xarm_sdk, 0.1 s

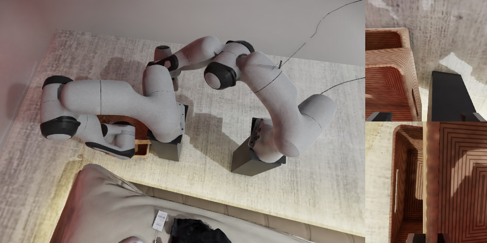R 53 -514 254, -12 8 -99, -97 -23 10, 4. L -251 -349 348, 48 -1 -88, -11 99 -7, 58. Camera 319 -104 1493, -34 -7 -94, -20 98 0
right.set_servo_cartesian([53.0, -514.5, 254.3, 174.2, 6.0, -77.2])
right.set_gripper_position(49)
left.set_servo_cartesian([-250.6, -349.3, 348.4, -175.3, 28.0, -171.4])
left.set_gripper_position(628)

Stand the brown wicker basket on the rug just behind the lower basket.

right.set_servo_cartesian([39.3, -524.1, 257.3, 174.8, 7.0, -83.3])
right.set_gripper_position(0)
left.set_servo_cartesian([-233.4, -364.6, 315.3, -175.7, 29.0, -172.1])
left.set_gripper_position(644)
